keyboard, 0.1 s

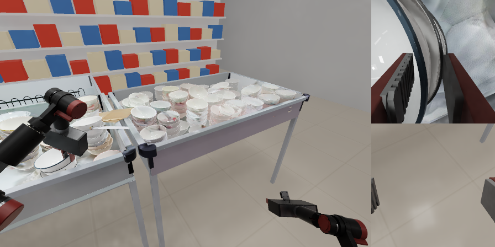R 409 697 514, 1 67 75, 100 1 -3, 70. L -455 457 534, -29 94 20, 93 32 -15, 20. Base. Camera 582, 0 50 87, 100 0 0

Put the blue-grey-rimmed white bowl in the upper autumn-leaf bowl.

-
